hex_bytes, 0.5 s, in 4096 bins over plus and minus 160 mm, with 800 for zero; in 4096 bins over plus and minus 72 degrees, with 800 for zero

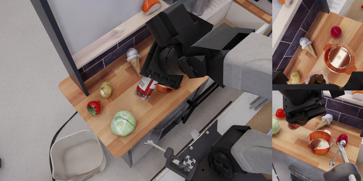R 42 477 276, -20 83 53, 90 37 -23, 41. Camera 679, 1 89 45, 100 -1 0

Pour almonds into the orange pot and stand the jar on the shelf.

804807807800800800FFF
